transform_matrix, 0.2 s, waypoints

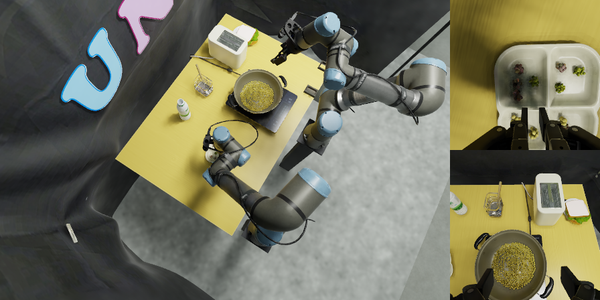R 379 -363 414, 47 0 -88, 1 -100 0, 87. L 392 74 49, 0 0 -100, 35 -94 0, 18. Camera 196 374 1440, 13 -22 -97, -85 -53 1
right matrix: 0.880 0.005 0.475 0.379 0.006 -1.000 0.000 -0.363 0.475 0.003 -0.880 0.414; gripper: 0.087
left matrix: 0.938 0.348 -0.004 0.392 0.348 -0.938 0.002 0.074 -0.003 -0.004 -1.000 0.049; gripper: 0.018

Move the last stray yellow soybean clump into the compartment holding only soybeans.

right matrix: 0.880 0.005 0.475 0.379 0.006 -1.000 -0.001 -0.363 0.475 0.003 -0.880 0.414
left matrix: 0.938 0.347 -0.002 0.380 0.347 -0.938 0.002 0.026 -0.001 -0.003 -1.000 0.050
